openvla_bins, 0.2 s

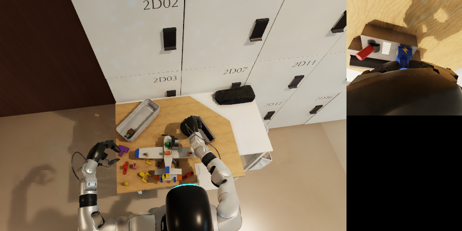R 102 57 1138, 34 8 94, -73 -60 31, 13, tips -28 74 128, -26 92 123, -56 43 54. L -232 168 953, 77 25 59, -7 -88 47, 24, tips 7 68 130, 3 97 132, 43 42 58. Camera 1115, 0 -47 -88

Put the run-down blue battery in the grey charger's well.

127 130 132 128 128 128 0 128 128 128 128 128 128 128 128 128 128 128 128 128 128 128 80 128 128 128 128 128 128 128 128 128
